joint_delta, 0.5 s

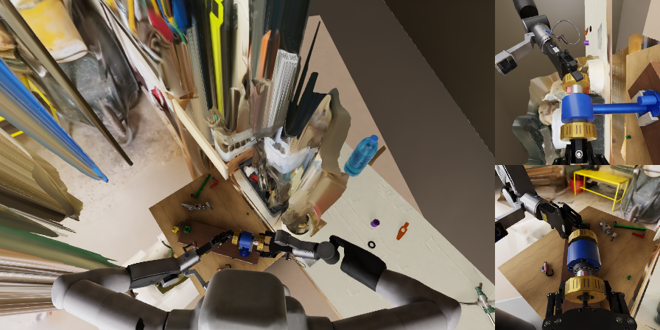R joints 51 73 -91 -121 48 1 19, 292 -36 98, 18 85 -49, 98 -22 -1, 58. L joints -45 68 110 -107 41 7 47, 318 87 99, 59 -81 -1, -1 1 -100, 24. Camera 37 12 1202, 47 2 -88, 5 -100 1

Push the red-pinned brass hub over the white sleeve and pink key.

R502483501501503513490459 L500500500500500500500476
